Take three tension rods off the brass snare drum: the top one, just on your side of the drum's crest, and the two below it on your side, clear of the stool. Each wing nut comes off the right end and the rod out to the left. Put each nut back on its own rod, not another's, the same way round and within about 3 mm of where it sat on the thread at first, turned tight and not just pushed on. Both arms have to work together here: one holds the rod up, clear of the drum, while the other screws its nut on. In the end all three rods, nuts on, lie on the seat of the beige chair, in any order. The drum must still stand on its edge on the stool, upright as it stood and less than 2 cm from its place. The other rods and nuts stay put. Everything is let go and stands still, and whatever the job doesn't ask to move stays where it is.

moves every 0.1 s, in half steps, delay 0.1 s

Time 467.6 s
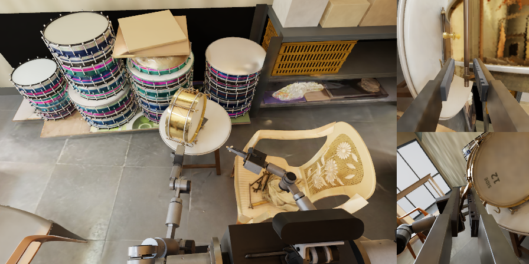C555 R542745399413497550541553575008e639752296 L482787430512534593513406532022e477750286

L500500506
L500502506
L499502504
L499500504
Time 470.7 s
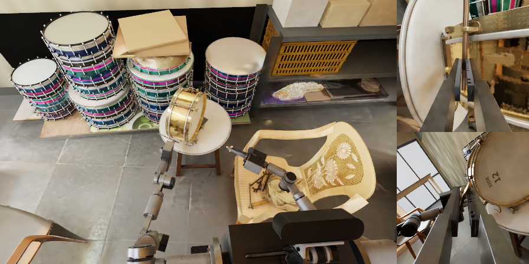C555 R542745399413497550541553575008e639752296 L467787437519533592518406530006e450746295

L474498512
L485498508
L496498502
L500506497500502500520
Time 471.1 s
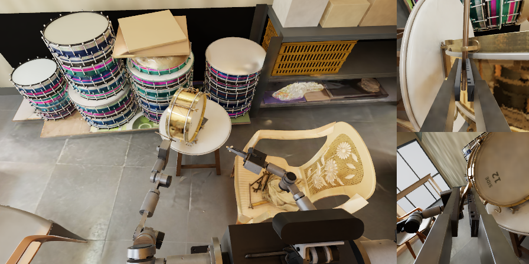C555 R542745399413497550541553575008e639752296 L463787439519533592518406530006e446744297

L497516495500500500520
L497510497500500500512
L501504498
L499496489
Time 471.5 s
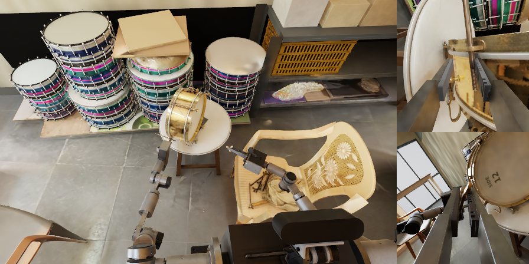C555 R542745399413497550541553575008e639752296 L463789439520533592518406529025e446744297

L491492479
L493498484
L490498487
L485494487
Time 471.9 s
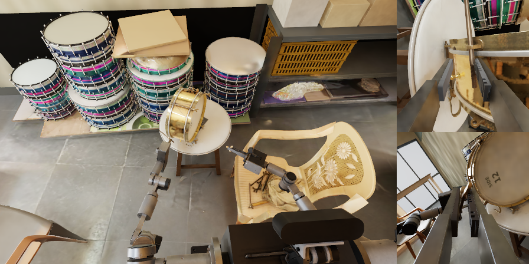C555 R542745399413497550541553575008e639752296 L462788436520533592518406529025e444745294

L481498497493498502500
L482500509488496505500
L484498513486496504500
L485498511490496502500
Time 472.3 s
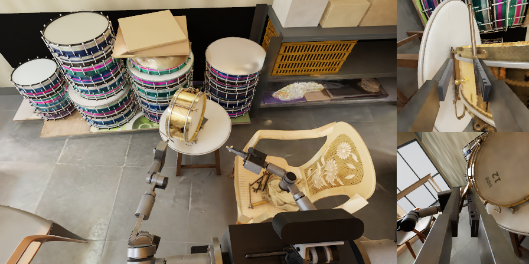C555 R542745399413497550541553575008e639752296 L458788435517539590520409536025e442745294

L485496511490496502500
L487498510490496502500
L489498509492498504500
L491498508493498502500
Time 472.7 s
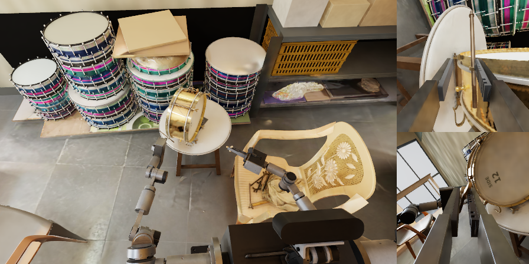C555 R542745399413497550541553575008e639752296 L455787438514546588521412543025e443743298

L491498508493498502500
L492500506493498502500
L495498506
L495498506494498500500
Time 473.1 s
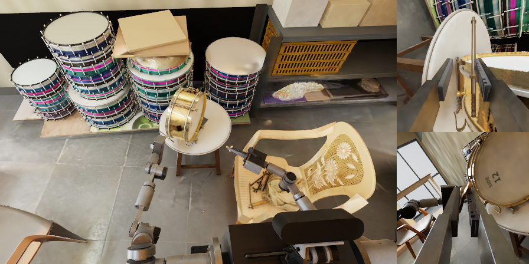C555 R542745399413497550541553575008e639752296 L453787439512550585521415547025e443741301

L495500503
L493498505497498500500
L495498503496498502500
L496498505
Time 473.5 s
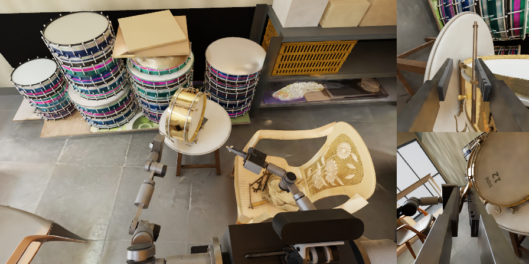C555 R542745399413497550541553575008e639752296 L452788440511554584521417551025e442740303

L496498505497500500500
L496498505
L497500503497500500500
L496500502496498502500
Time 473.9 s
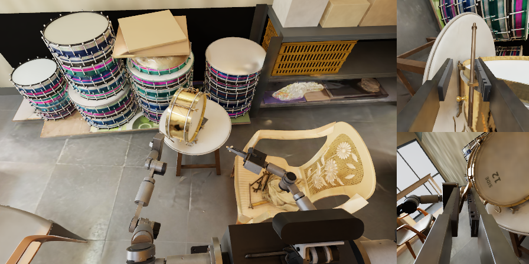C555 R542745399413497550541553575008e639752296 L451787441510555583521417552025e442738305

L496498502
L497500503497500500500
L496500505496500502500
L496498505
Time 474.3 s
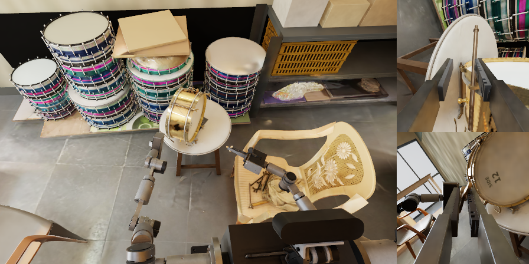C555 R542745399413497550541553575008e639752296 L450788441509557581521419555025e442737306

L495498503497498500500
L496500502
hold
hold
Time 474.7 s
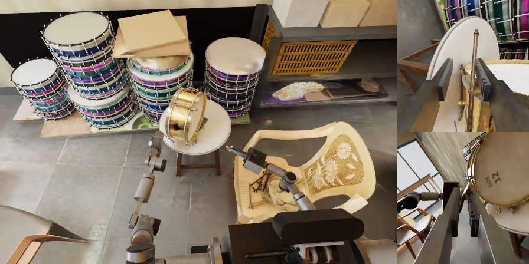C555 R542745399413497550541553575008e639752296 L449787442508559580522420556025e442736308

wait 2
L500500503
L502500504498502499500
L502498504
L503498505
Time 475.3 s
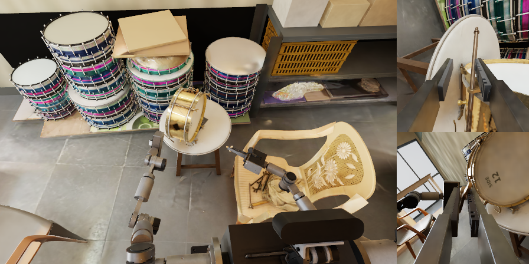C555 R542745399413497550541553575008e639752296 L450788442509559580521420557025e442736308

L503500505498502499500
L502500504
L500498506
L503498505501502498500
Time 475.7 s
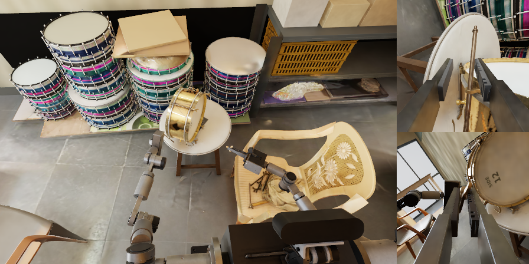C555 R542745399413497550541553575008e639752296 L450788443510560579521421557025e442734310

L503500505
L502500504498502499500
L502498504
L502498507500502497500
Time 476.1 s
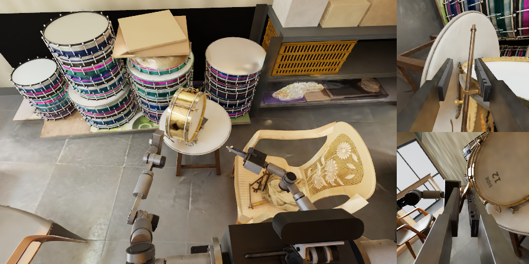C555 R542745399413497550541553575008e639752296 L451787444512560579521421557025e441733311

L503500505
L502498504
L502500504500502500500
L500500506498504499500
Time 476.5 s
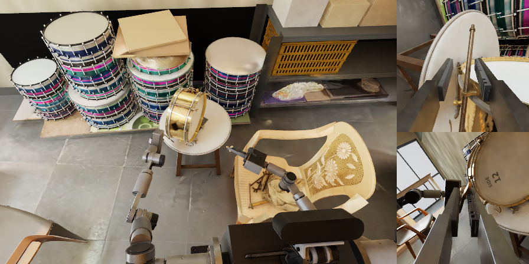C555 R542745399413497550541553575008e639752296 L451787445514560579520421557025e440732312

L502498507
L500498506
L502500504501502498500
L503498505
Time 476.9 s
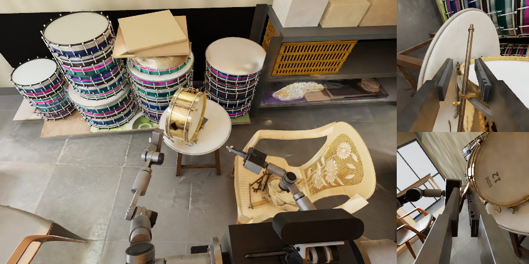C555 R542745399413497550541553575008e639752296 L452787446515560578521421557025e440730314

L502498504
L500500503
L500502503
L502504504
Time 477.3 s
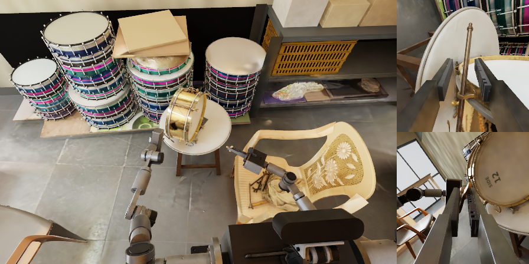C555 R542745399413497550541553575008e639752296 L451788446516560578521420557025e440729315

L502504504
L502502504
L502500504
L500502506
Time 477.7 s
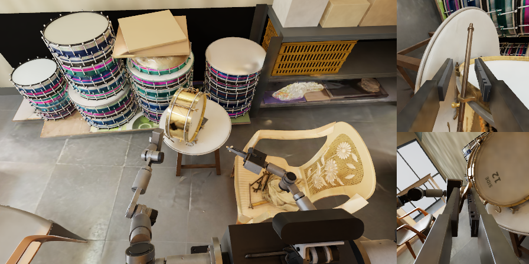C555 R542745399413497550541553575008e639752296 L452788447516560578521420557025e440728316

L502504504
L502502504
L502502504
L500502506
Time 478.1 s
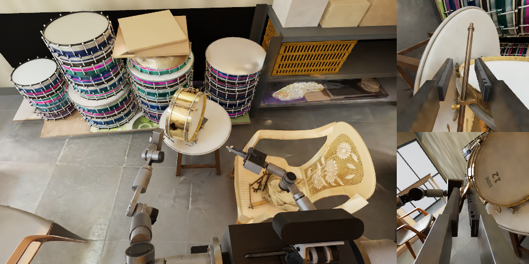C555 R542745399413497550541553575008e639752296 L452789448516560578521420557025e441727317

L500502506
L502502504
L502502504
L502502504
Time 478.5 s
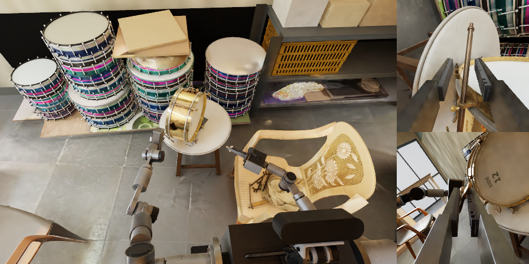C555 R542745399413497550541553575008e639752296 L452789449516560578521420557025e442726318

hold
hold
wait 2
L499502504
L500504506
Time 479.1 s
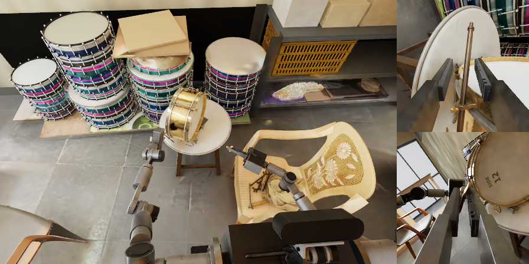C555 R542745399413497550541553575008e639752296 L452790449516560578521420557025e442726318

L502502504
hold
L500500500498500499474
L498502499498502499474
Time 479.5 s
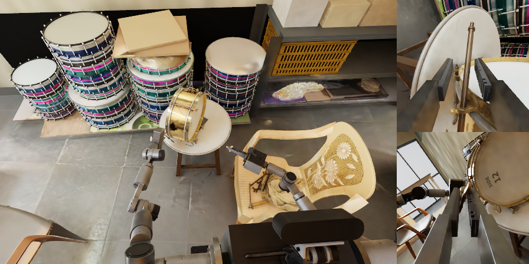C555 R542745399413497550541553575008e639752296 L452790450516560578521420557020e443725319

L500502500500502500484
L500502500498498499494
L497500497502492504494
L494498498502488510494
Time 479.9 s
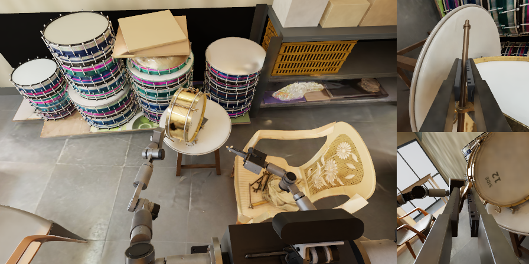C555 R542745399413497550541553575008e639752296 L452790450515560578520421557006e443725319

L495500493502488513495
L497498495504486511495
L495498496504486511495
L498498496504488511495
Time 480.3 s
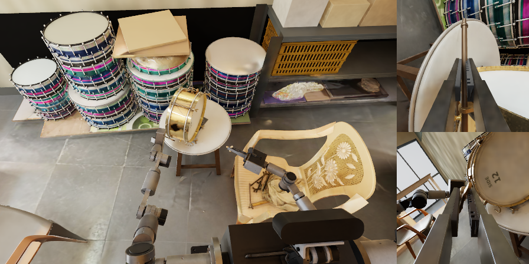C555 R542745399413497550541553575008e639752296 L450790449500559581521421557005e452733315

L500498494504486511495
L500500494502486513495
L501500496502486513495
L501498496504486511495
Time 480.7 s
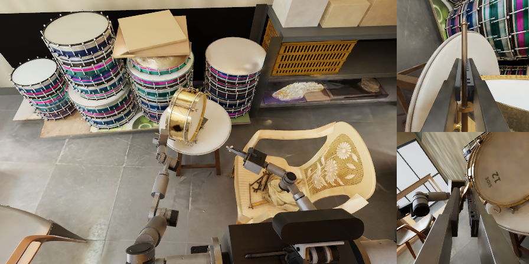C555 R542745399413497550541553575008e639752296 L449789448487556582521420557005e462735313

L501498496504488511495
L501498496504488511495
L490500502500494506495
L481502507
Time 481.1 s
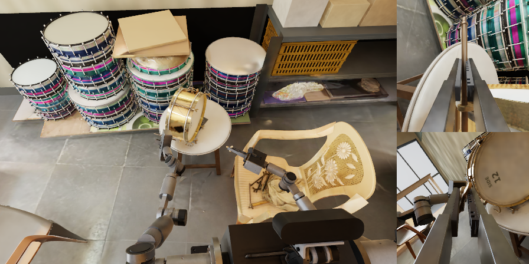C555 R542745399413497550541553575008e639752296 L449788447476552582521420557005e468735313

L473500511
L473500511
L473500511
L484502507
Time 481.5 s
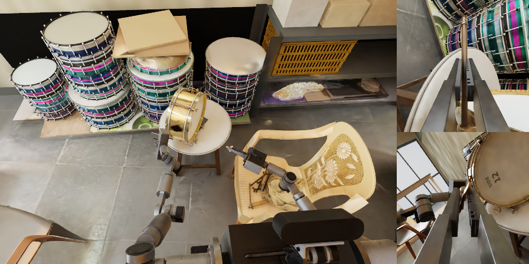C555 R542745399413497550541553575008e639752296 L444788449476552582521420557005e466733315

L484502507
L477502509
L473500511
L473500511
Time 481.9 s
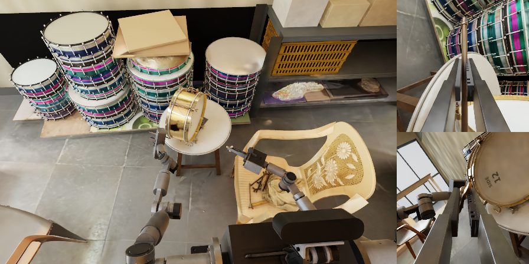C555 R542745399413497550541553575008e639752296 L440788451476552582521420557005e463731317

L473500511
L482500506
L492482478
L498466453
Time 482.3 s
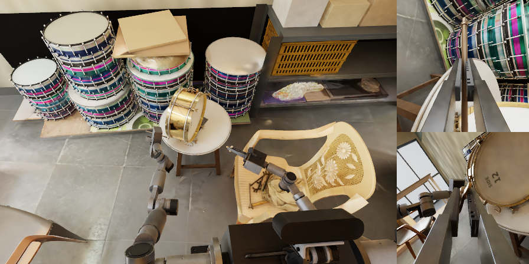C555 R542745399413497550541553575008e639752296 L435786452475551582522420556005e461730318

L524468434500500497495
L547462429501504498495
L562458432503506497495
L563460435503504497495
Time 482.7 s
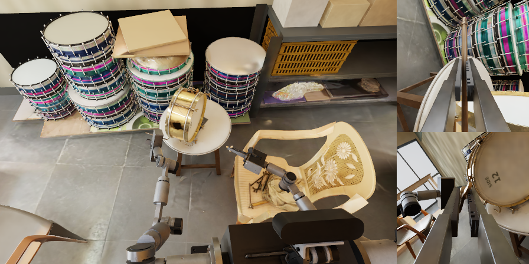C555 R542745399413497550541553575008e639752296 L440776439476549583522419554005e466742304

L569458440503506497495
L572456446503508497495
L554472464501506498495
L535490483
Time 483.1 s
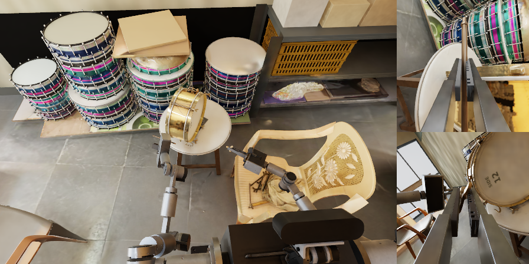C555 R542745399413497550541553575008e639752296 L453766428479547586522417551005e473749293

L527492489500504500495
L527488489
L527490489501504498495
L527490489
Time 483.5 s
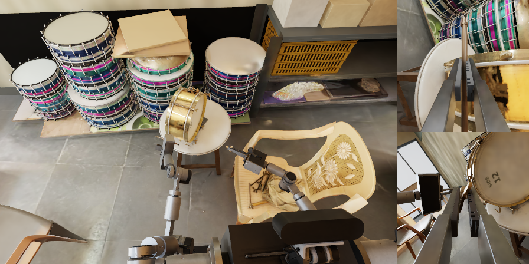C555 R542745399413497550541553575008e639752296 L457763424480547586522416550005e476749290

L529490488
L521494494
L522496495502504501495
L526492494
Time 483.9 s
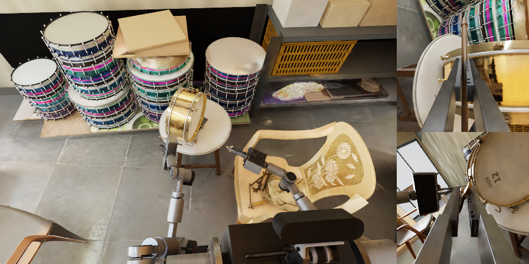C555 R542745399413497550541553575008e639752296 L461761422481546587522416549005e479750288

L532492493
L532490493500504500495
L532490493501506498495
L529492493
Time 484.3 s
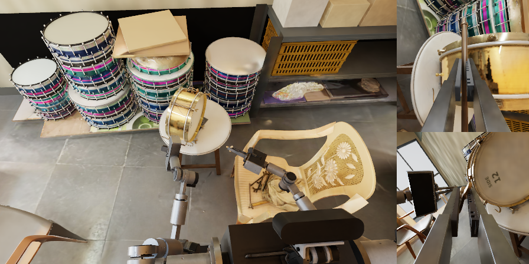C555 R542745399413497550541553575008e639752296 L466757420482544588522415547005e482750286

L526492494
L522494495
L523496498500504500495
L524496499
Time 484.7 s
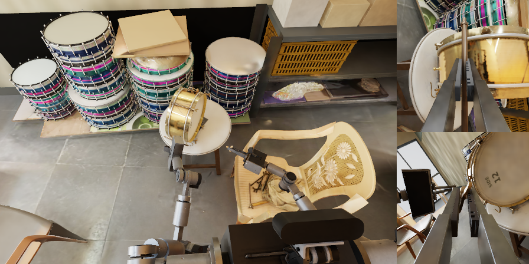C555 R542745399413497550541553575008e639752296 L470756419483544588522415547005e484750285

L524496499
L523496498500504500495
L520496498
L520498498
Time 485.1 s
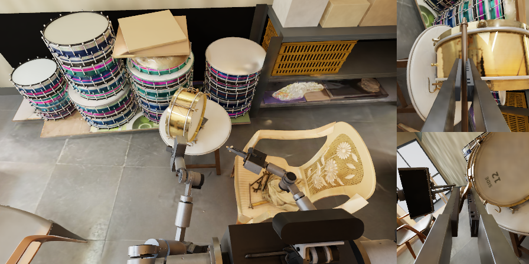C555 R542745399413497550541553575008e639752296 L473754418483544588523414546005e486749284

L518498500500504500495
L517500501
L516500500
L516498500
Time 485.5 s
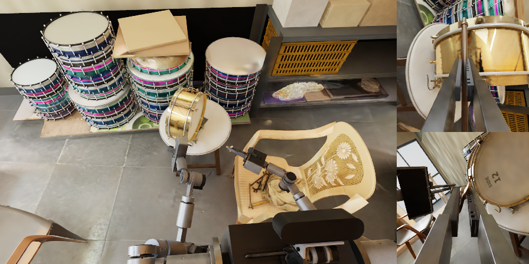C555 R542745399413497550541553575008e639752296 L475753418484543589523414546005e488749284

L516500500
L514500502500504500495
L513500500
L513500500
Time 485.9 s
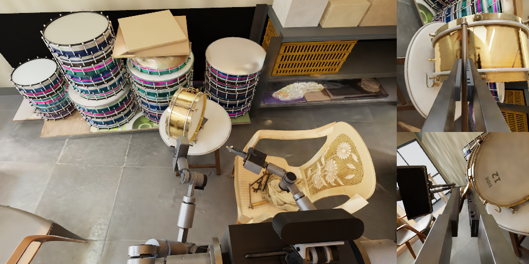C555 R542745399413497550541553575008e639752296 L476753417484543589523414546005e489749284

L513500500
L513502500
L513502500
L512500502
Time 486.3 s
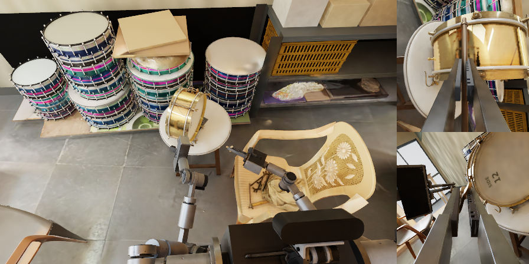C555 R542745399413497550541553575008e639752296 L477752417484543589523414545005e489749283

L512500502
L513502500
L513500500502504501495
L512500502
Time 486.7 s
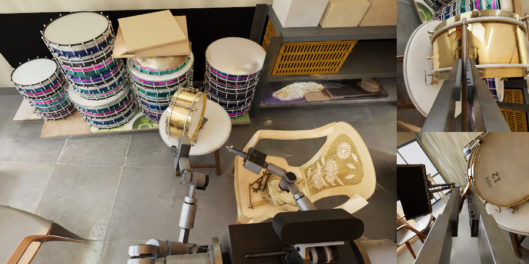C555 R542745399413497550541553575008e639752296 L478752417484542589523414545005e490749283

L512502502
L513502500
L512502502
L509502502
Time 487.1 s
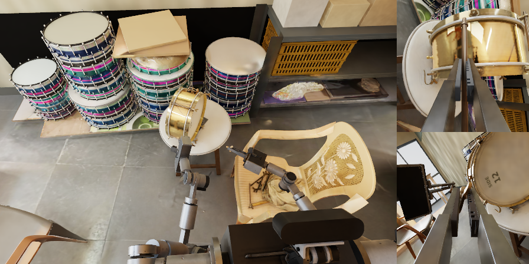C555 R542745399413497550541553575008e639752296 L479752417484542589524414545005e490749283

L507502501
L509504502
L509504502
L504502501
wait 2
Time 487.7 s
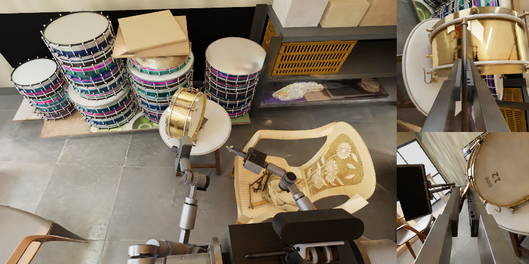C555 R542745399413497550541553575008e639752296 L480752417485542589524414545005e490749283

hold
L517496504501502498495e498500506
L559484511501504496495e489498519
L601472517503506497495e483494535
L619462514506506500495e478492544
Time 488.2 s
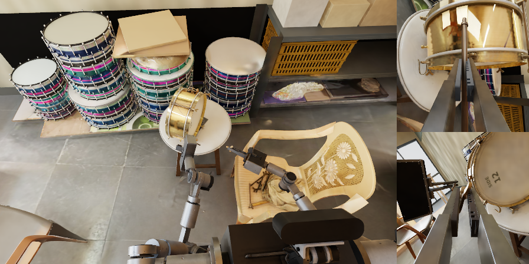C555 R542745399413497550541553575008e639752296 L492749419489542590523413543005e488748286

L614462505509504502495e477490543
L591468498510502503495e480492536
L554480496507502504495e486494522
L518492497e494498508
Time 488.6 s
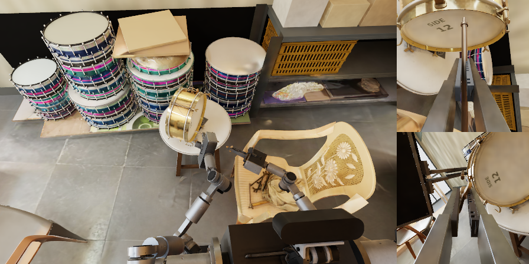C555 R542745399413497550541553575008e639752296 L511743419491537593524411538005e485747293

hold
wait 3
R499500502
R497498503
R497498503
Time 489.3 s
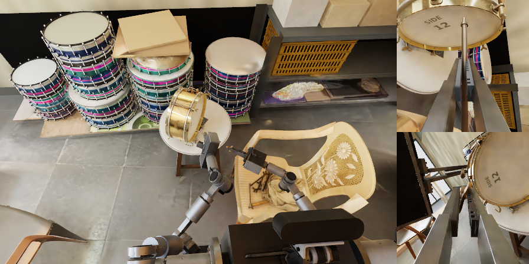C555 R541745399413497550541553575008e639751296 L512742419491536593525411537005e484747294

R497498503
R496498502
R495498503
R495498503
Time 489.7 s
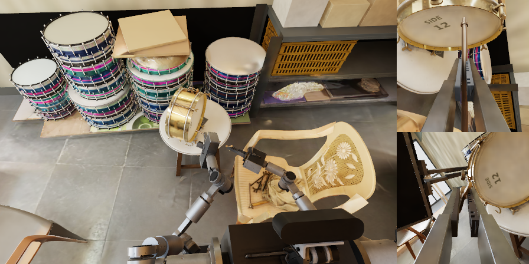C555 R541744399413497550541553575008e638751297 L512742419491536593525411537005e484747294

R497498503
R497500503
R496500502
R495498503
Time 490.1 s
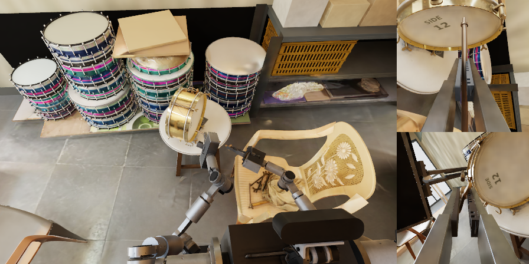C555 R540744400413497550541553575008e638751298 L512742419491536593525411537005e484747294

R496498505
R496498502
R496498502
R496498502
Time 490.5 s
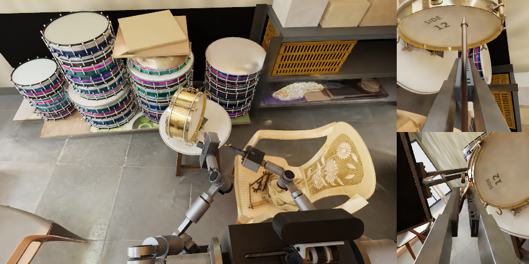C555 R539744401413497550540553574008e637750298 L512742419491536593525411537005e484747294

R496498505
R496498505
R496498502
R496498502
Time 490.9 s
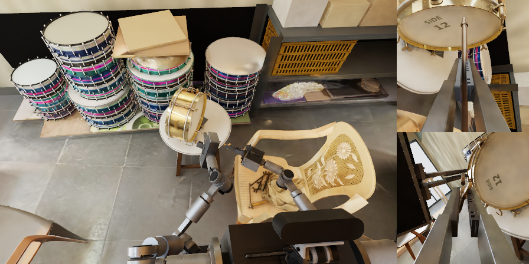C555 R539743401413497550541553575008e637750299 L512742419491536593525411537005e484747294

R496500502
R497498503
R495498503
R496500505
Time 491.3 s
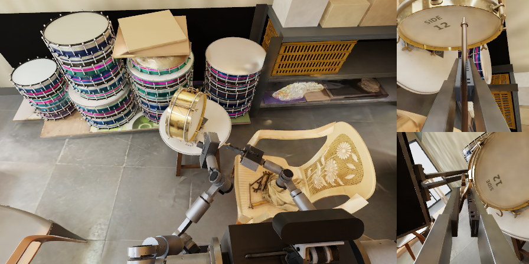C555 R538743402413497550541553575008e636750300 L512742419491536593525411537005e484747294

R496500502
R496500502
R496500502
R496500502
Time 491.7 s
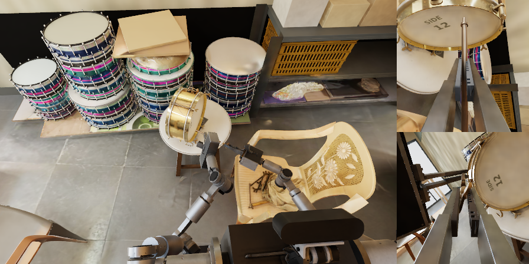C555 R537743402413497550541553575008e635749300 L512742419491536593525411537005e484747294

R495500503
R495500503
R497498503
R497498503
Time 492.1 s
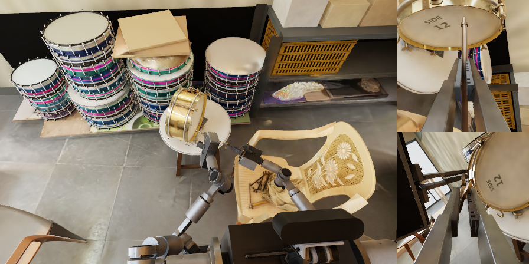C555 R536743403413497549541553575008e635749301 L512742419491536593525411537005e484747294

hold
R496500502
R496500502
R496500502
